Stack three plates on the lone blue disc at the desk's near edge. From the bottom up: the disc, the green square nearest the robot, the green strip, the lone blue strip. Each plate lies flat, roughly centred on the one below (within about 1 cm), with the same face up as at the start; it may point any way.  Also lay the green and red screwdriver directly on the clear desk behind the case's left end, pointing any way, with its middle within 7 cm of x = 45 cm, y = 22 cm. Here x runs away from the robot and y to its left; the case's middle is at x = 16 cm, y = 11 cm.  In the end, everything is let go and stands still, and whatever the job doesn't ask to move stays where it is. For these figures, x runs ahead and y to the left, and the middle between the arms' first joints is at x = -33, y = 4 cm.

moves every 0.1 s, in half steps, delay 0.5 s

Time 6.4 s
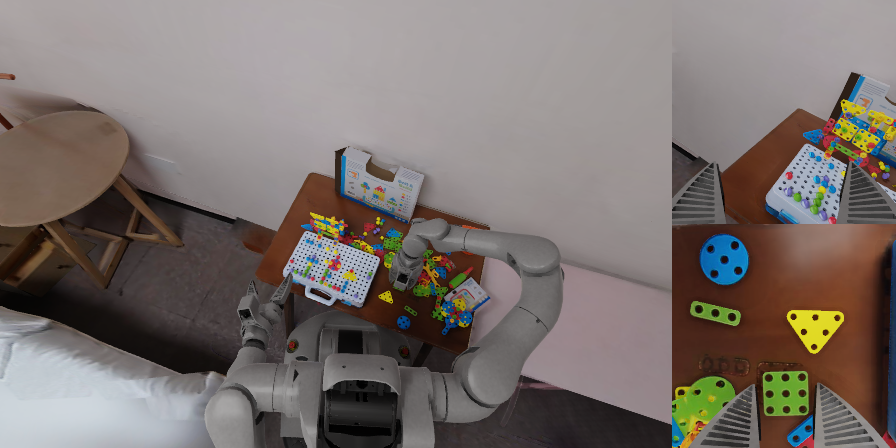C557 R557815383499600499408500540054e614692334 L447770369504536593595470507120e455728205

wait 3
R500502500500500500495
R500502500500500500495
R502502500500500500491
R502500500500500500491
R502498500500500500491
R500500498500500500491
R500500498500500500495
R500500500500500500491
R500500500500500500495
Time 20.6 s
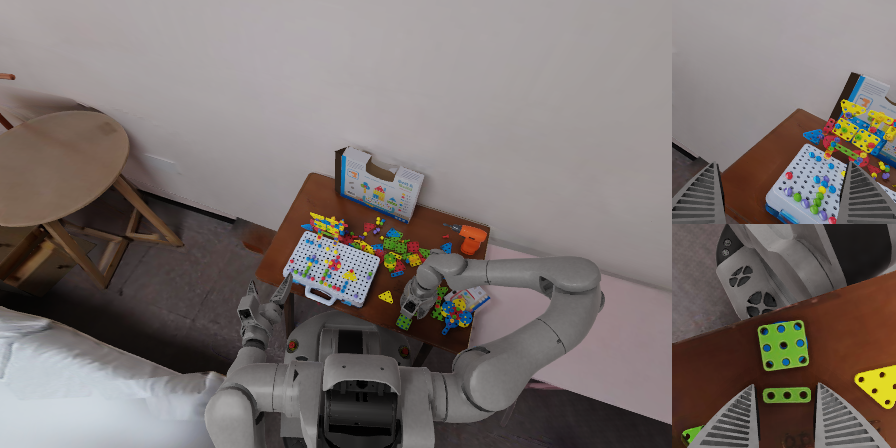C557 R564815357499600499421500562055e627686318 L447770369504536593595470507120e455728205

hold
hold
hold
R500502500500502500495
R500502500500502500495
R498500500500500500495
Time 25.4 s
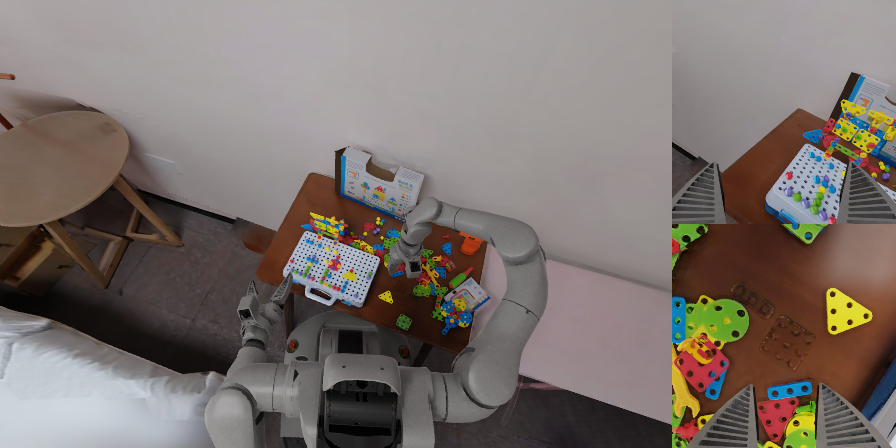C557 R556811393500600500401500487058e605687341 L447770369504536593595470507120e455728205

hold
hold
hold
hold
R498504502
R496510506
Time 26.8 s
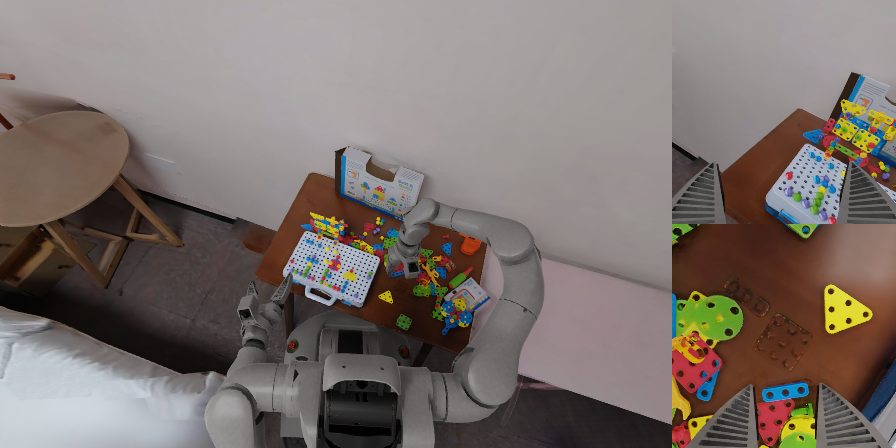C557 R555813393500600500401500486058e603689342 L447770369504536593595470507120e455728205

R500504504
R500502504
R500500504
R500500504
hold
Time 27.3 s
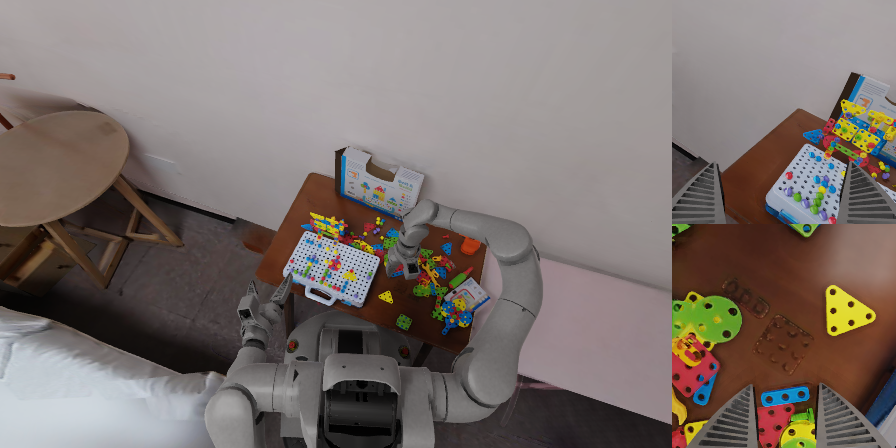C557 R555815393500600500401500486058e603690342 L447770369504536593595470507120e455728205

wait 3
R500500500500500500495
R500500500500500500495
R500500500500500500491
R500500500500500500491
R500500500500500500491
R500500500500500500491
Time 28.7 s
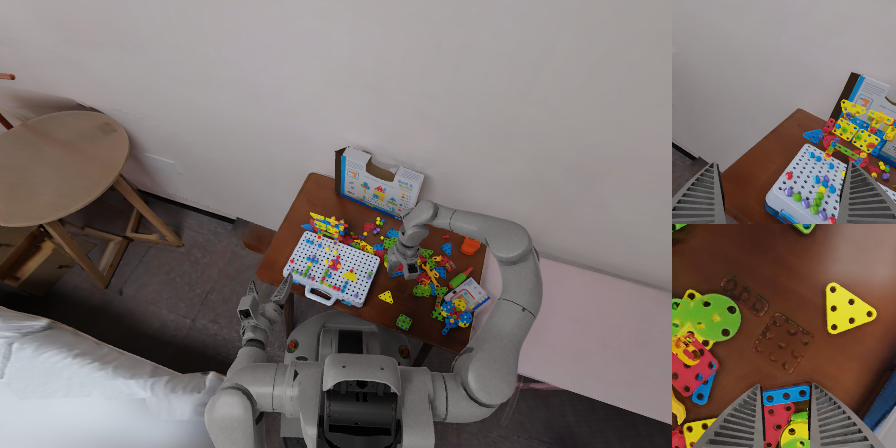C557 R555815393500600500401500486044e603690342 L447770369504536593595470507120e455728205

hold
hold
R502476496500506500508
R501454490500510500500
R504452454500520500500
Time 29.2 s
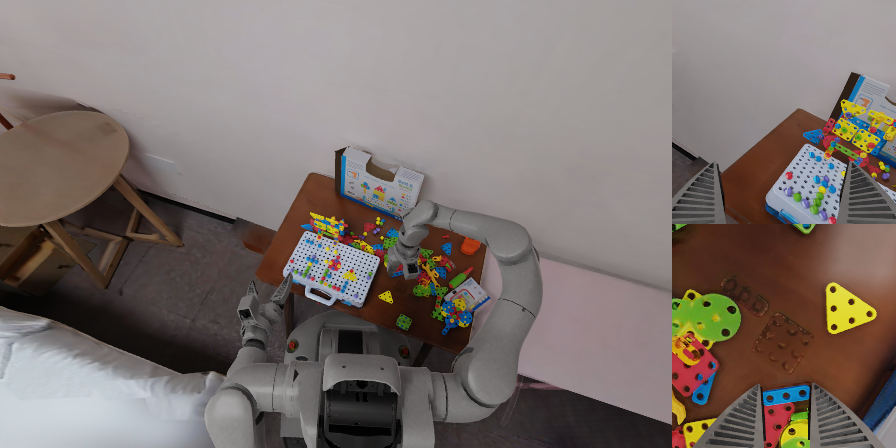C557 R555815393500600500401500486044e603689342 L447770369504536593595470507120e455728205

R508462415500530500500
R509476395500534500500
R506484392500536500500
R504490388500536500500e568514426
R504492386500536502500e564524423
R502506392500534502500
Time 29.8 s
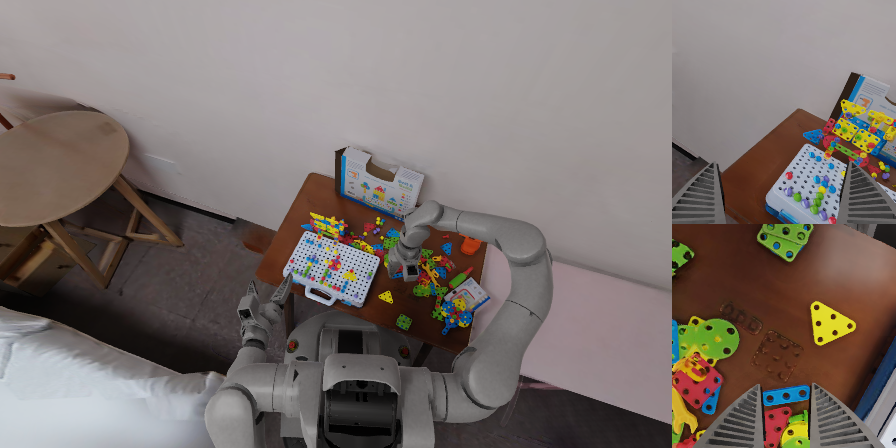C557 R555808386500600500400499496044e608685338 L447770369504536593595470507120e455728205

R505516404500532500500
R503528442500520500500
R503538474500510500500
R501530486
R501518488
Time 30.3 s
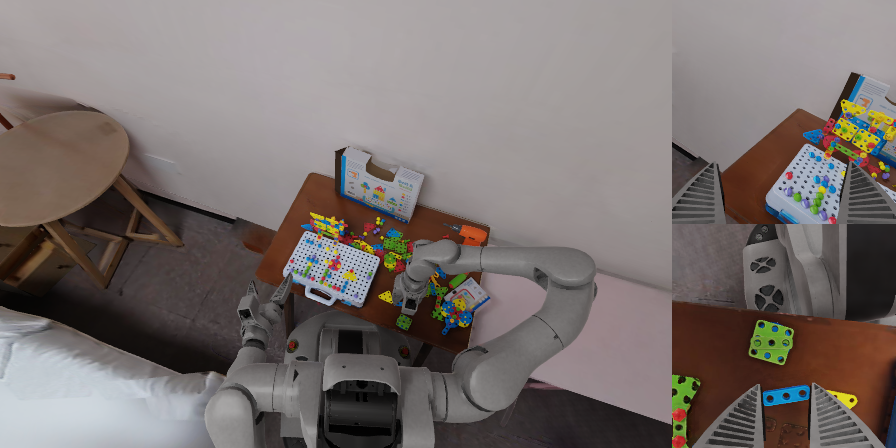C557 R556806358499600500404499527044e624685322 L447770369504536593595470507120e455728205

R502508492
R502504494
R502502496
R502502496
R502502496
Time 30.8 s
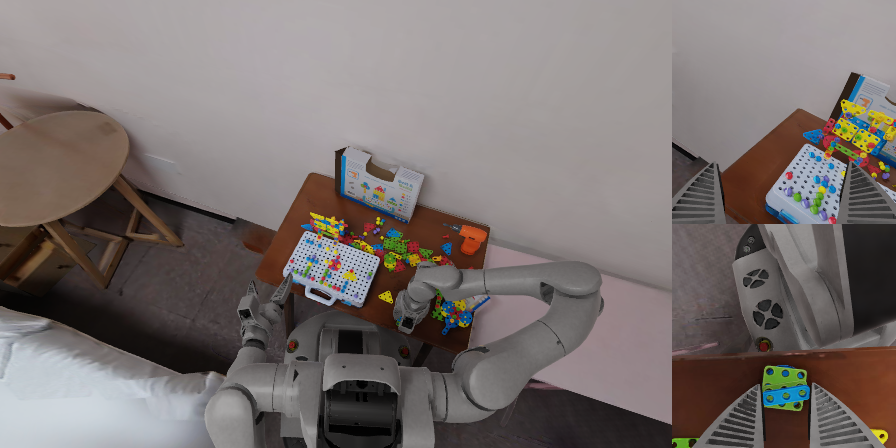C557 R556812348499600501408499539044e628689317 L447770369504536593595470507120e455728205

R502502496
R502502496
R502502496
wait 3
R500498498498500500515
R500498498498500500515
R500470500500504500509
R500442502500508500500
R521422525502514502500
R544414544502520502500
R571442564502524502500e519472449
R590474577504524500500e514478461
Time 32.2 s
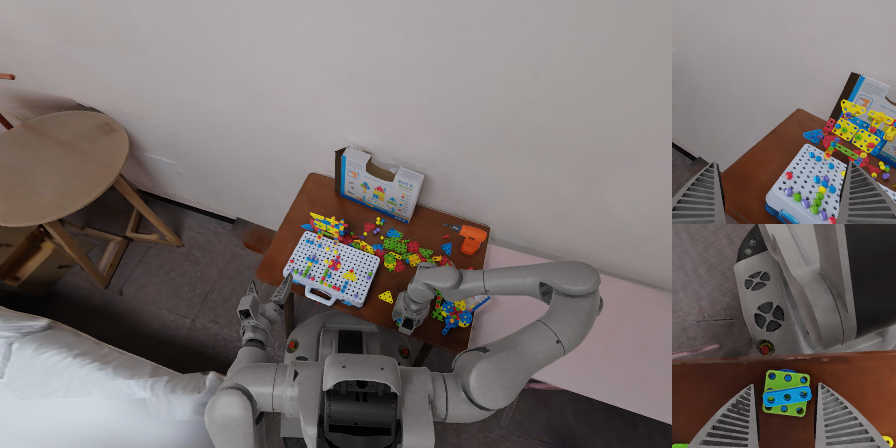C557 R557812347500600500408500539057e628689316 L447770369504536593595470507120e455728205

R595484589504524500500
R594490581502524502500
R598496575500524502500
R598496571500524502500e496486508
R596496573502522500500e493482518
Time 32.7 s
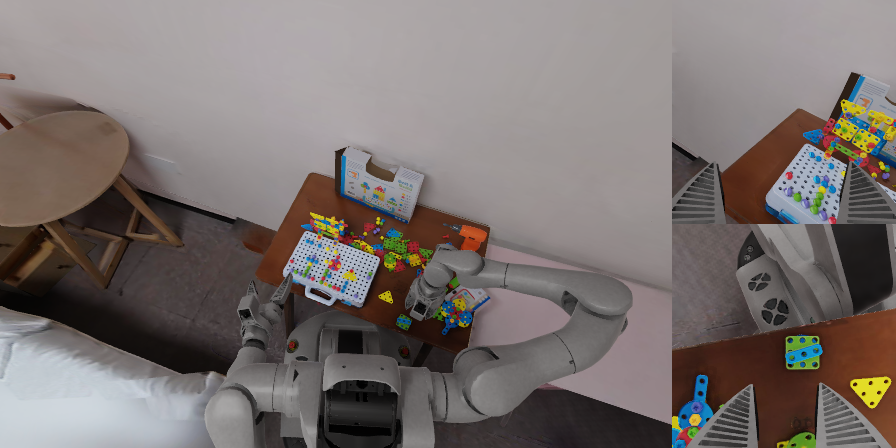C557 R568798354500600499415500553058e632684307 L447770369504536593595470507120e455728205

R596492581502522498500
R588500573500522500500
R585510564500520500500
R554524539500514500500
R523534521500508502500
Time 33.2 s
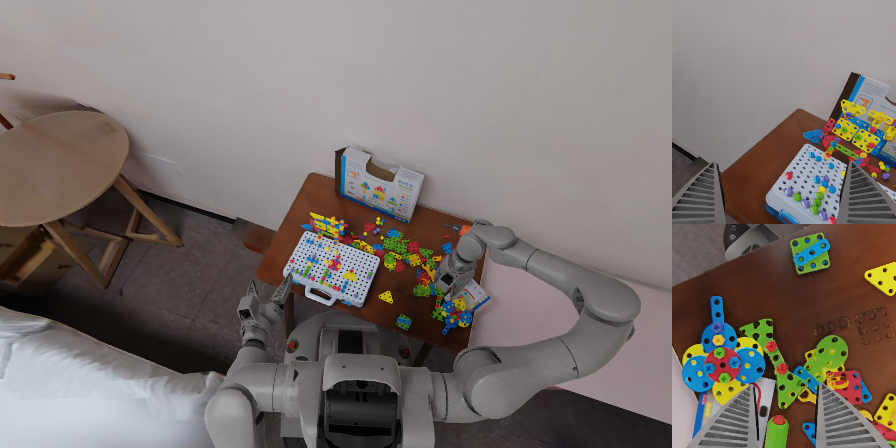C557 R594798373499600500428500570058e633683304 L447770369504536593595470507120e455728205

R502520508
R498504502
R494498504
R494496506
R492496506
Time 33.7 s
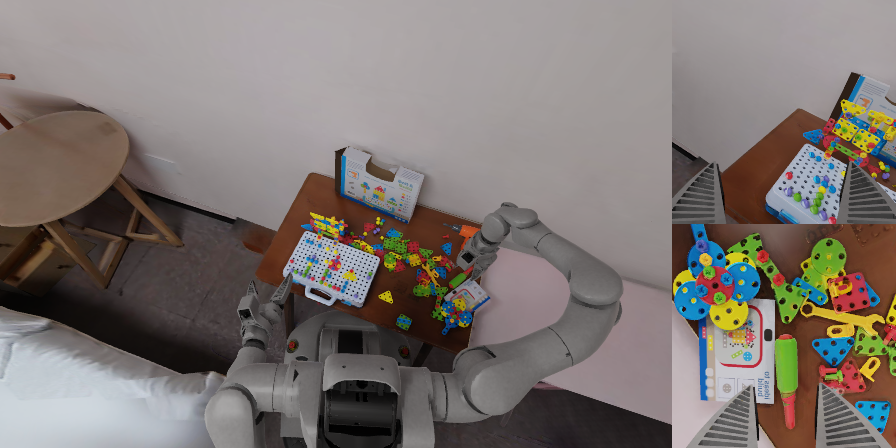C557 R614800388500600501441500581058e630684311 L447770369504536593595470507120e455728205

R492496504
R496498502
R496498502
hold
hold
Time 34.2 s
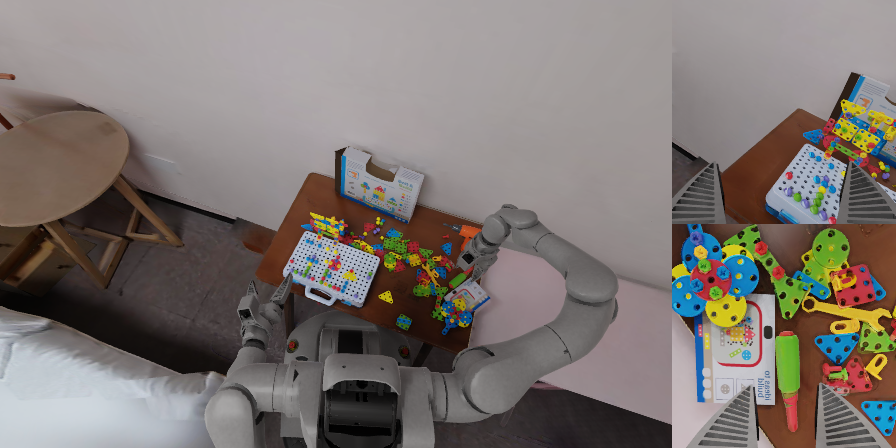C557 R615802388500600500442500581058e630685312 L447770369504536593595470507120e455728205

hold
R502518502500496500495
R502538502500494500495
R506550498498496498491
R506552496498498498492
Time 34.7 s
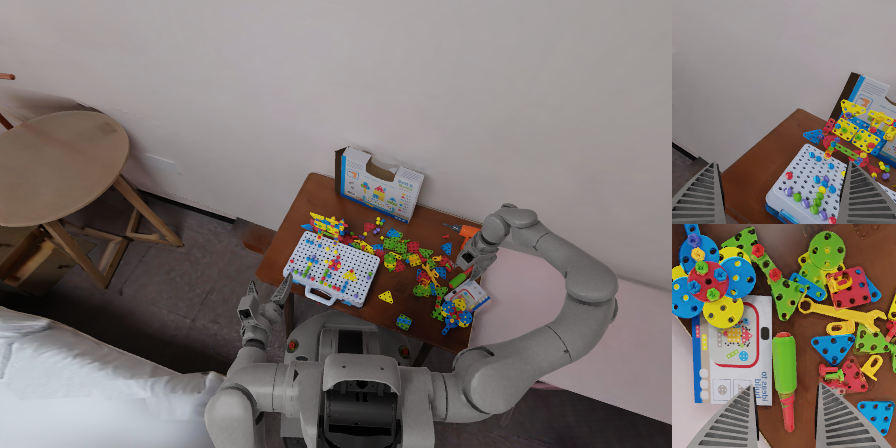C557 R614802389499600500442499581058e630685313 L447770369504536593595470507120e455728205

R506542496
R506532496
R506516500
R506506500
R506502502
R506500502
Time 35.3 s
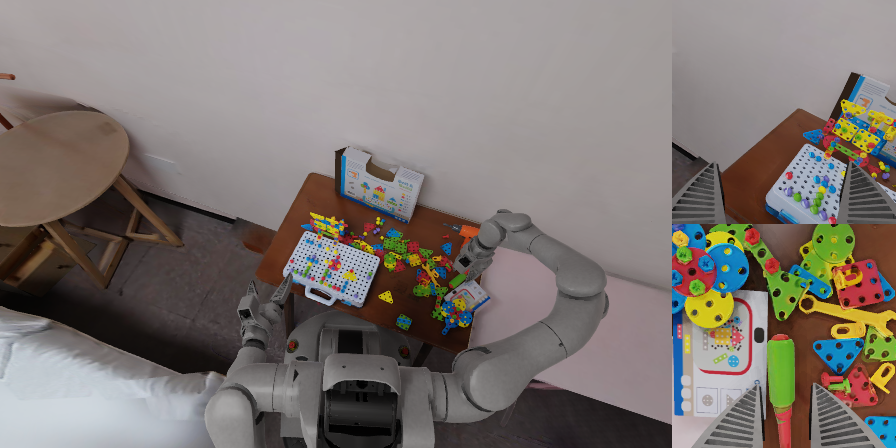C557 R613811389498600500440499580046e628688315 L447770369504536593595470507120e455728205

R506500502
R506500502
R504500500
hold
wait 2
R502500500500500500495
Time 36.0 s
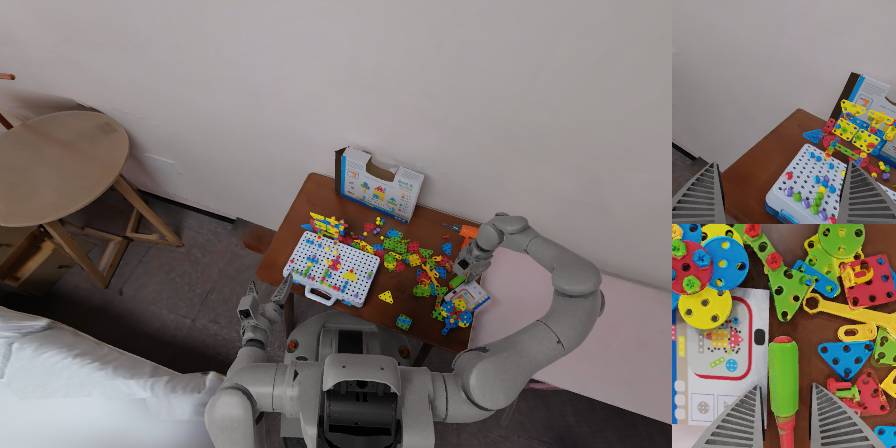C557 R614814389499600500440499580046e628689316 L447770369504536593595470507120e455728205

R502500500500500500495
R500500500500500500490
R500500500500500500490
R500500500500500500490
R500500500500500500490
R500500500500500500490
R500500500500500500490
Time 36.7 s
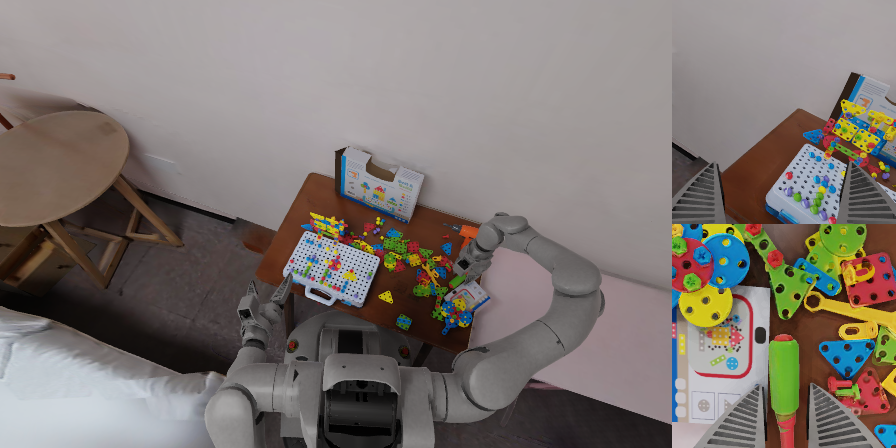C557 R614814389499600500439499580038e628689316 L447770369504536593595470507120e455728205

R500500500500500500495
R500500500500500500495
R500500500500500500495
R500500500500500500505
hold
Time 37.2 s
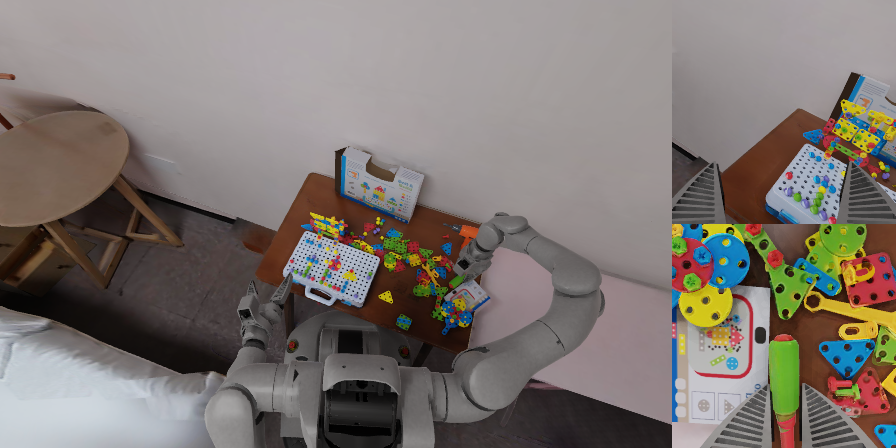C557 R614814389499600500439499580026e628689316 L447770369504536593595470507120e455728205

hold
R500472500 L504496504500502500460
R500444500 L510494507500504500460
R492410502508496506500 L517488511502506500460e450510505
R484390501515490513500 L519484513502508500481e434510505
R466376508523484519500 L523482515502512504491
R448372511527482523500 L527482519502512504500
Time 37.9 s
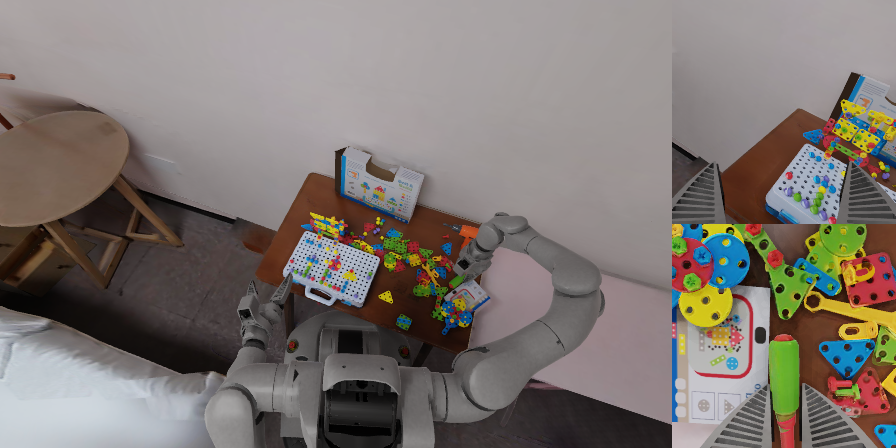C557 R614813389499600500439500580026e628689315 L447770369504536593595470507109e454728206

R422380510529482524500 L531478520502512502500
R407392513529480522500 L533474522502514500500e445530529
R390412512527480523500 L535472524502514500500e440534533
R382424512527480523500 L537474524502516504500
R373434515529480524500 L535472524504516504500
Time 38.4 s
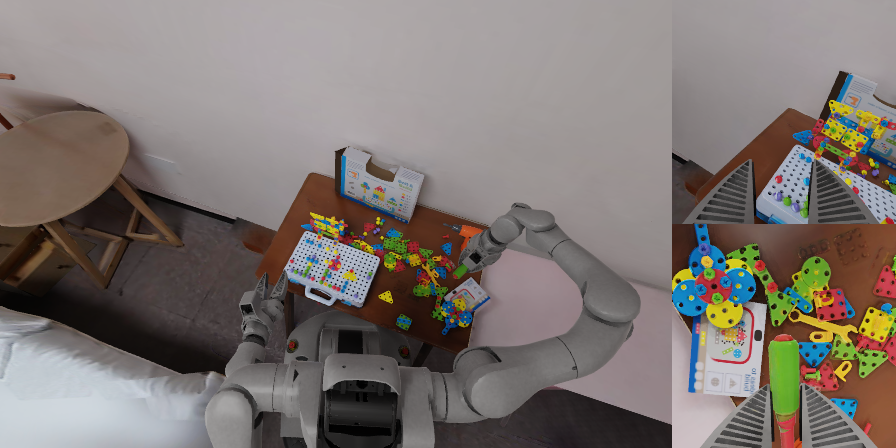C557 R609789390490599511433485573026e633685302 L451767372510535593596471501055e445731208

R369444515529480522500 L533472526504514502500
R369430525533480522500 L537472526504514502500
R369436523531480522500 L535470524504514502500
R369444521529480520500 L533470524502514502500
R369458515527480521500 L533472526502516502500e458540572
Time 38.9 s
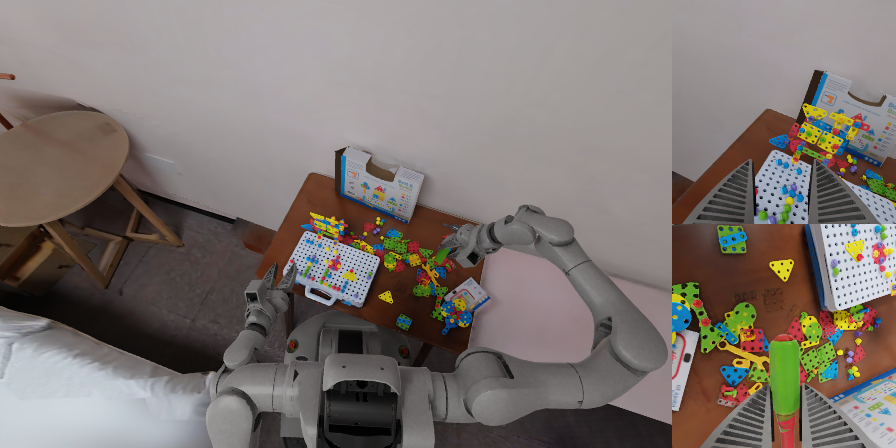C557 R583767392467590530428456554026e636690289 L459762377520535592595472489055e435740216

R368476509523480521500e499486528 L533470526504514504500e450530571
R368482509523480521500 L527478525504514506500
R366500505521480521500 L527478523502512504500
R364500509523480521500 L525480523502512502500
R364508511523480519500 L521480521502510502500e453500551
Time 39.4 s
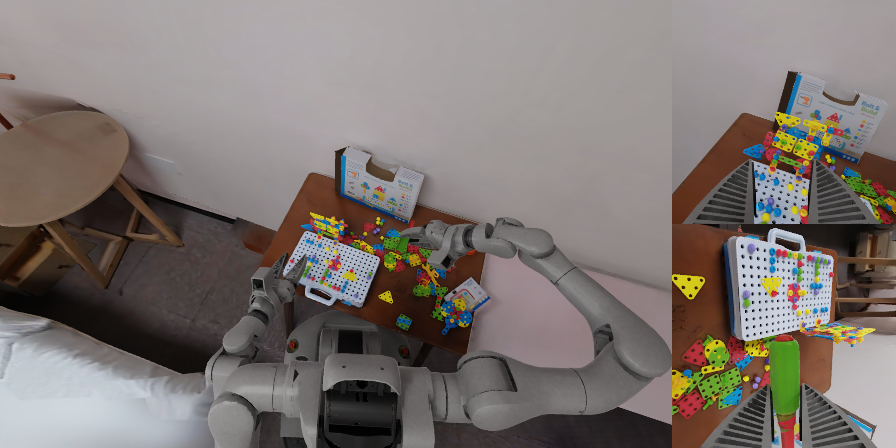C557 R549752397444570544433430525026e636689287 L468756383532533589593473477055e430752229

R364516511521478519500 L519484517502508502500e444488541
R372520509519480517500 L509486516502506504500
R382526510519482517500e453544595 L513486513502506502500
R410522507515486513500e460548570 L509492510e461482518
R438530501506492508500 L506496506500504500500e452472507
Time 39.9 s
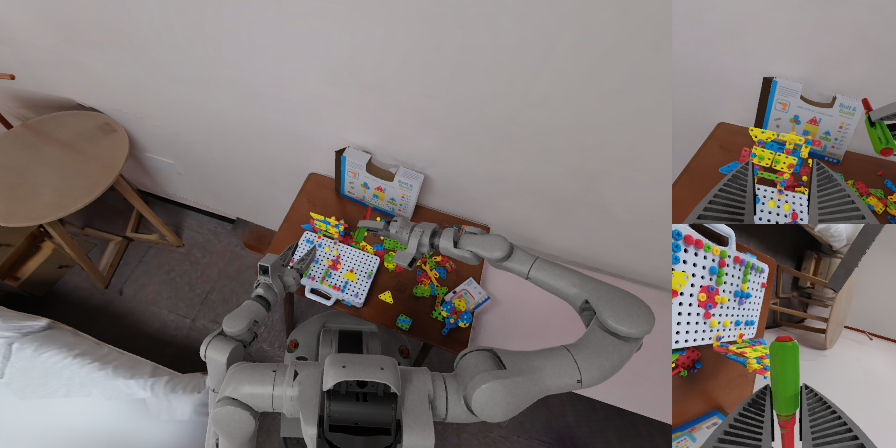C557 R515744403424545547447416494026e633684301 L475751388541532585590475466055e423759246

R468514500502496504500 L502502504
R488506499
hold
hold
hold
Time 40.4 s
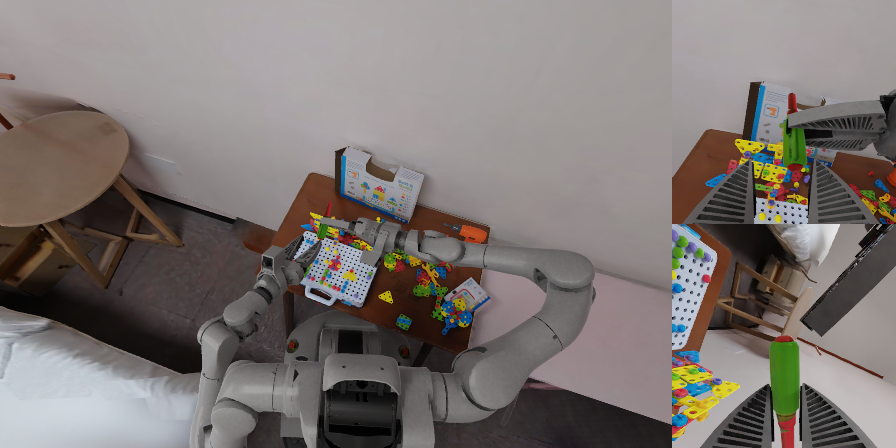C557 R487745407412525541462412471026e624688322 L479747391545532583589477461055e413757253

hold
L507504512
L511508525
L508510536e470488532
L510510538e466482534
L509510528
L505506524
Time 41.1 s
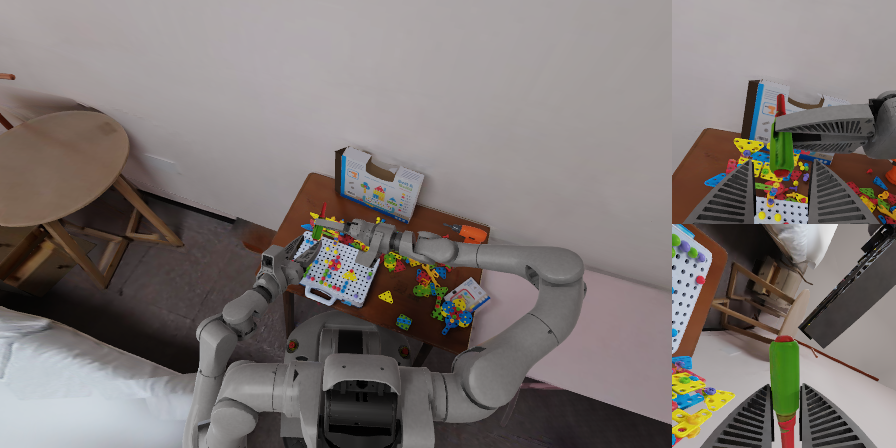C557 R484746407411523540463412470026e622689325 L480748391546532583588476460055e410755255

L499502516
L494498508e492494502
L494498504e492494498
hold
hold
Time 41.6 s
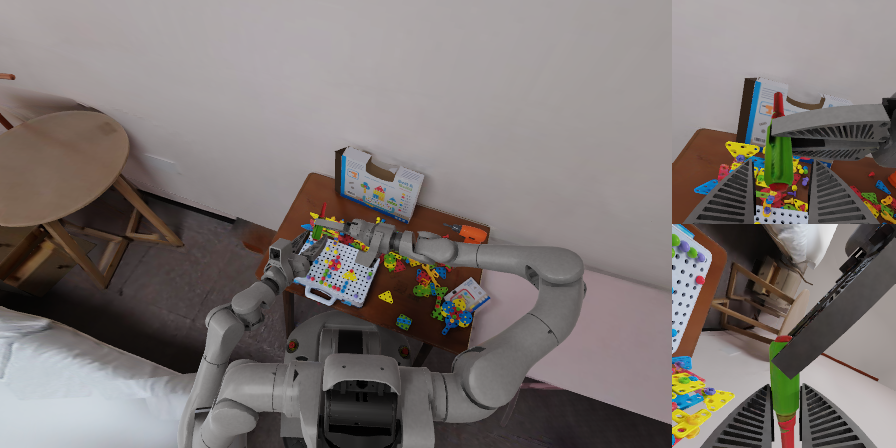C557 R484746407411523540463412470026e622689325 L483751398547532582588476460055e406754262

L500500500500500500495
L500500500500500500495
L500500500500500500490
L500500500500500500490
L500500500500500500490
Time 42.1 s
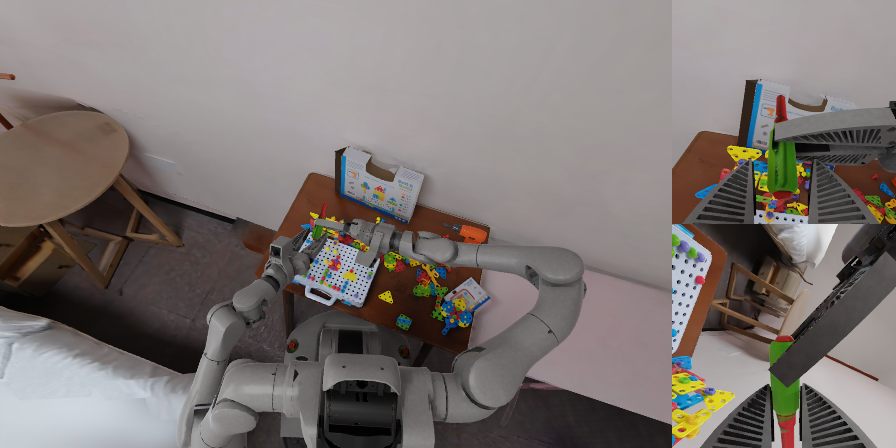C557 R484746407411523540463412470026e622689325 L483751400546532583588477460055e405753263

L500500500500500500490
L500500500500500500490
L498502500500500500490
L498502500500500500490
L498502500500500500490
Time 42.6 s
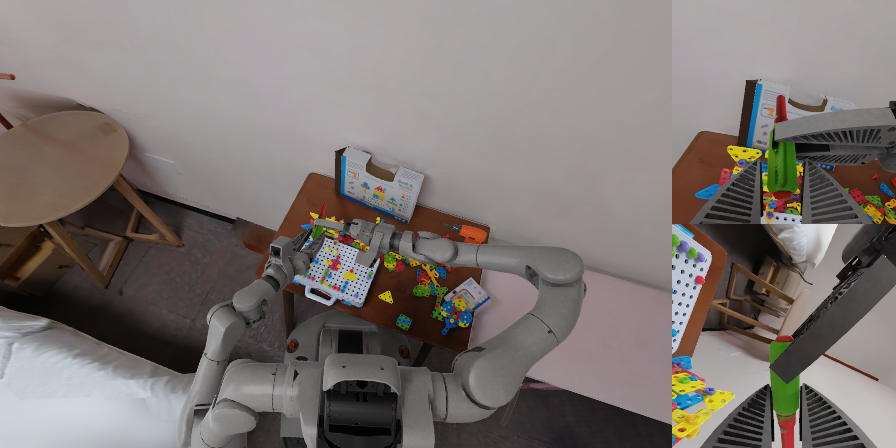C557 R484746407411523540463412470026e622689325 L483751400546532583588477460038e405753263

L498500500500500500495
L498500500500500500495
L498502500500500500495
L498502500500498500505
hold
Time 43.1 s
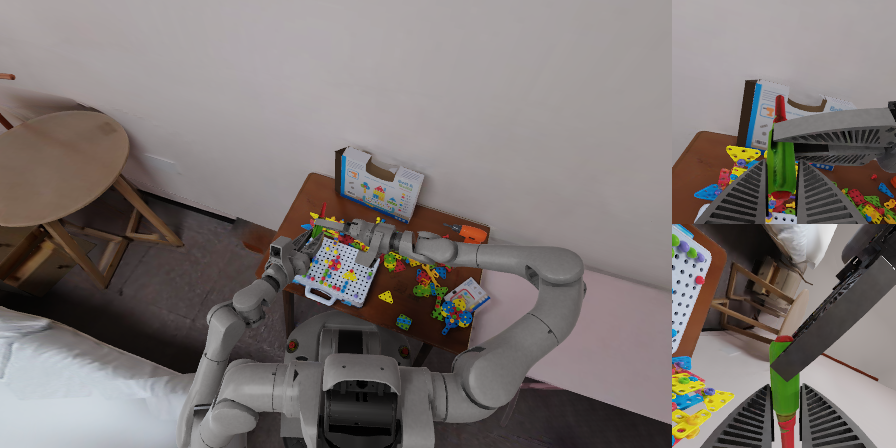C557 R484746407411523540463412470026e622689325 L483751400546532583588476460029e405753263

hold
hold
hold
R502500500500500500534
R502500500500500500534
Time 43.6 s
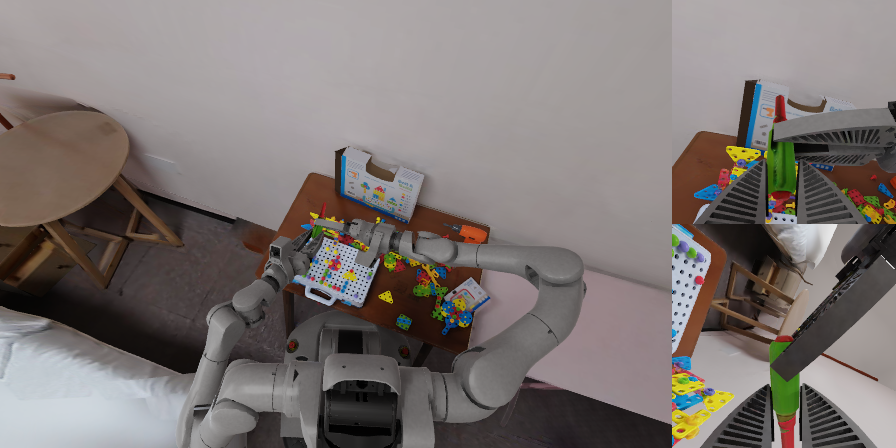C557 R484746406411523540463412470026e622689325 L483751400547531583588476460029e405753263

R500500500500500500519 L506498498
R500502498 L506498498
L506498498
L506498498
L504500498
R520494491 L489500521
R539490482 L474498543
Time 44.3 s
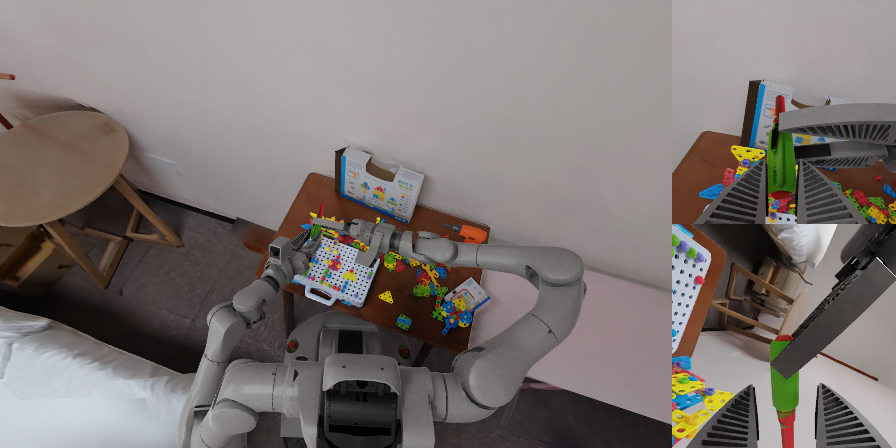C557 R484746407411523540463412470058e622689325 L482751400545532583589477461029e405753263

R551486475 L454498575496506506500
R555482475 L441496595495510512500
R555480475 L430492614495510518500e430422620
R555478475 L432496616493510518500e432398616
R547480479e525512441 L430504622495510518500
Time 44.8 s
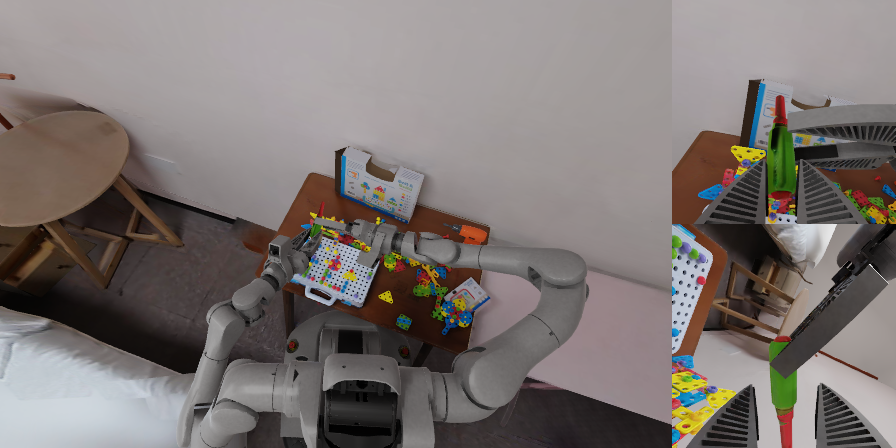C557 R486746406412523540463412470058e624689323 L481751402546532583589476461029e404752266

R539482484e517514451 L435506626495508518500
R524492491 L445518625495508518500
R508498496 L451520629497508516500
R500504496 L462532620499508516500
R500506496 L472536616499508516500
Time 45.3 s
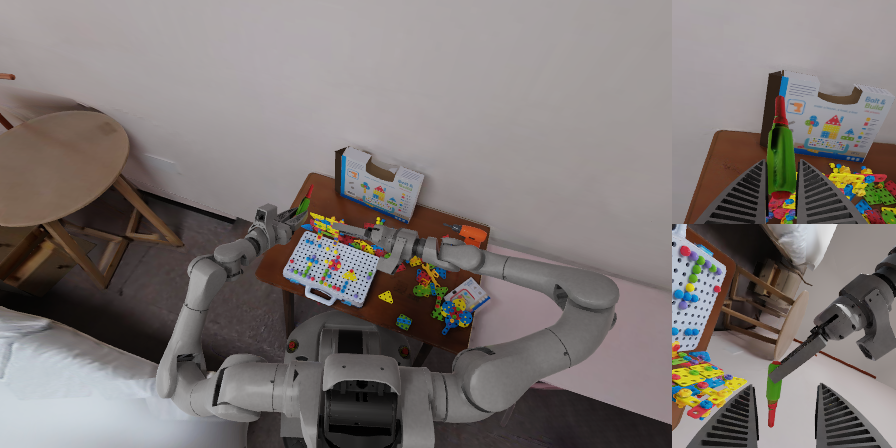C557 R500743399411523540463412470058e631689310 L468756426549544575587482453029e393738291

R500506496 L489556595497508514500
R500506496e498482506 L502566580497510512500
R500504498e498480508 L515586551497512512500
R498488504 L520592537497510514500
R500496504 L521596523497508510500
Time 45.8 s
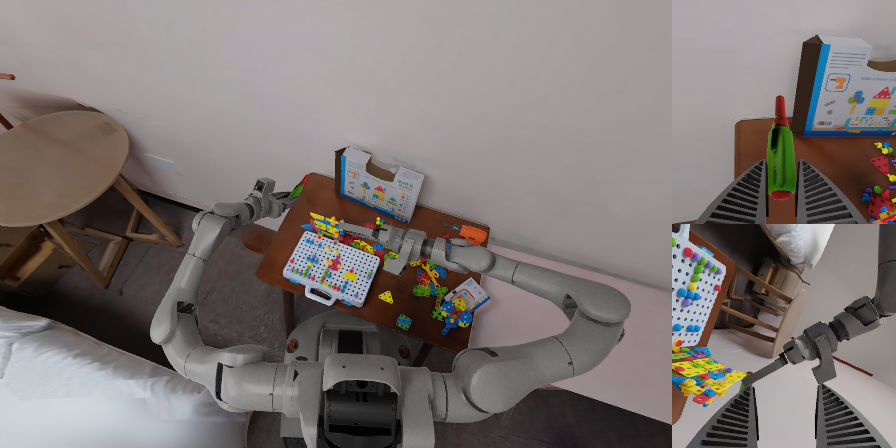C557 R504740398411522541464412470058e633691304 L460770450548557566584491447029e392721316

L521588517496506506500
L511568511
L508544508
L502524506
Re498482506 L502514502
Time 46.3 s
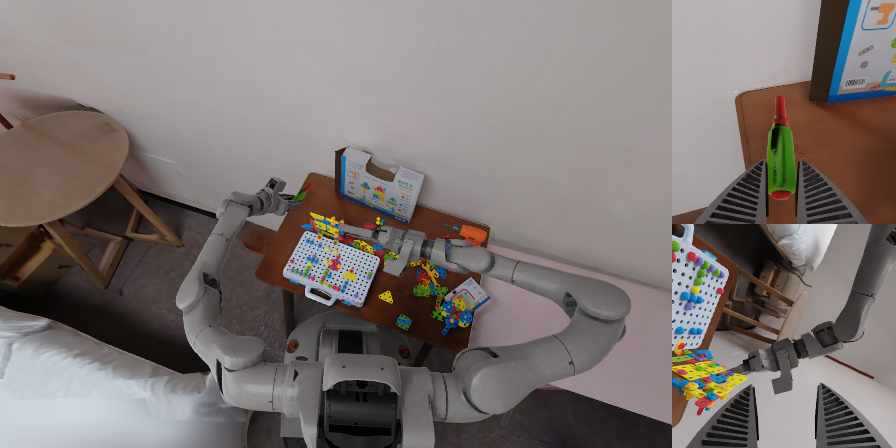C557 R503741397411523540463412470058e633689305 L460799465545569557579499439029e406718336

Re498484506 L500506500
R498494502 L500502500
hold
hold
hold
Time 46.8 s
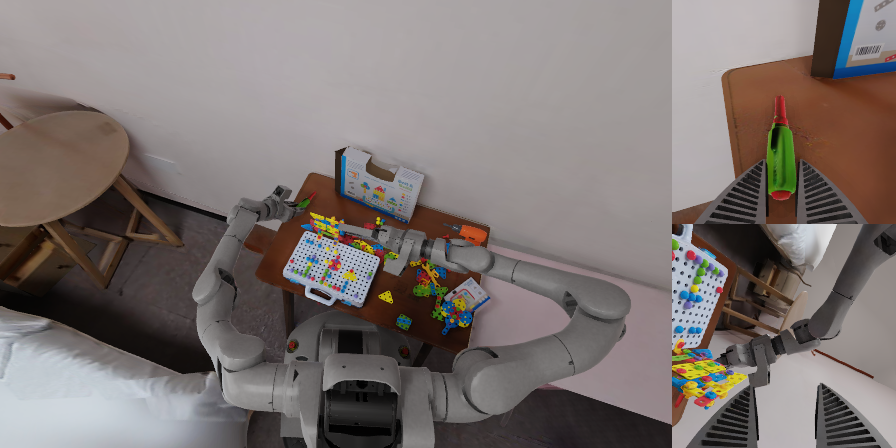C557 R504741397411523540463412470058e633688305 L462812467544571555578500438029e413721341

hold
L500500500500500500528
L500500500500500500528
L500500500500500500516
hold
hold
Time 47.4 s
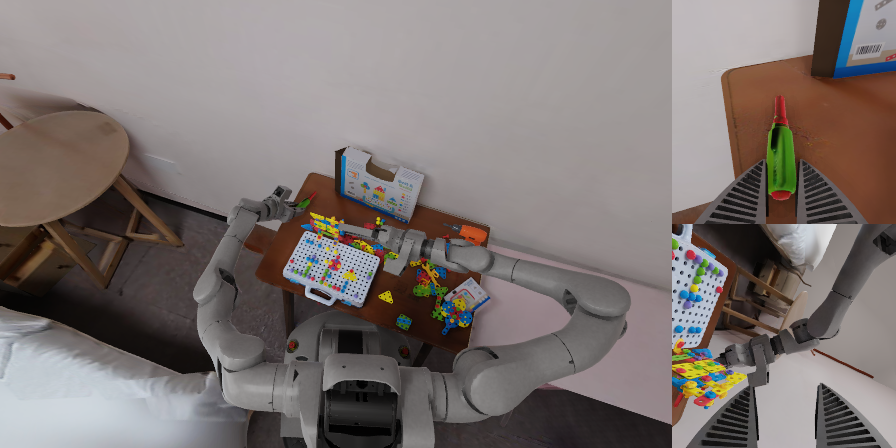C557 R503741397411523540463412470058e633686306 L462813467544571555578500438029e414721341

hold
hold
hold
hold
L491476490
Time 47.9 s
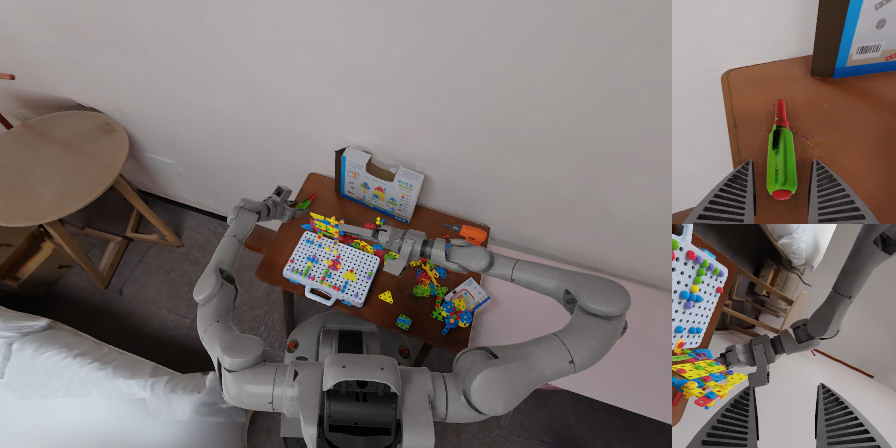C557 R503741397411523540463412470058e633686306 L462813467544571555578500437055e413721341

L485450479
L472426469
L462416462
L466430468
L473452475
L485478487
L494494496
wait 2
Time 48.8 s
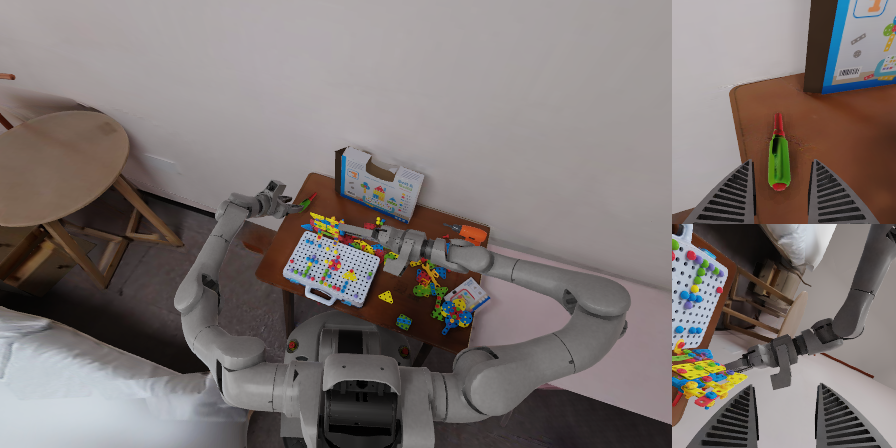C557 R503741397411523540463412470058e633686306 L458796461545570555578500437055e404718334

hold
hold
hold
hold
hold
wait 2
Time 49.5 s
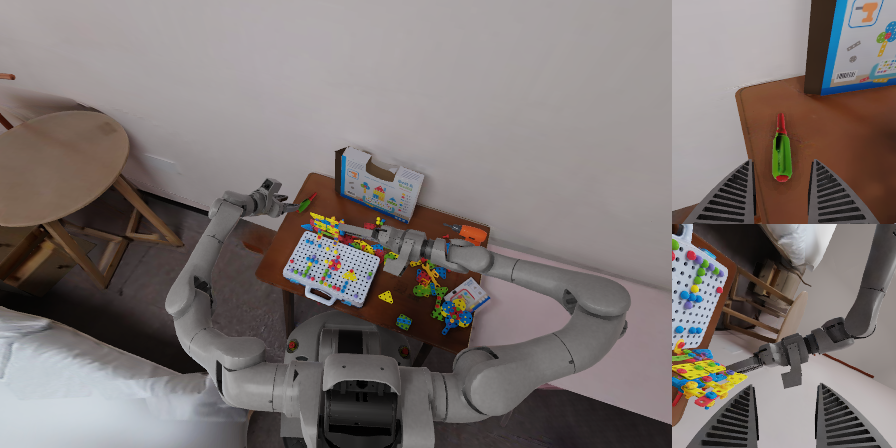C557 R503741397411523540463412470058e633686306 L456792459544571555578500437055e400716332

hold
hold
hold
hold
hold
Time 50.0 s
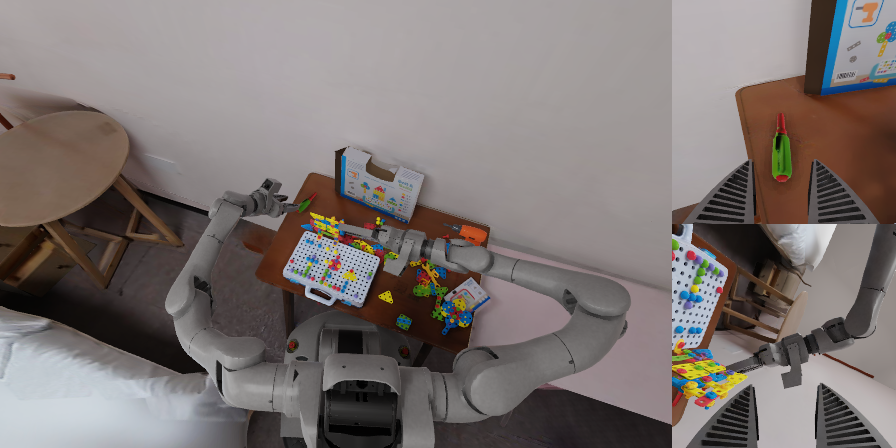C557 R503741397411523540463412470058e633686306 L456792459544571555578500437055e400716332

done
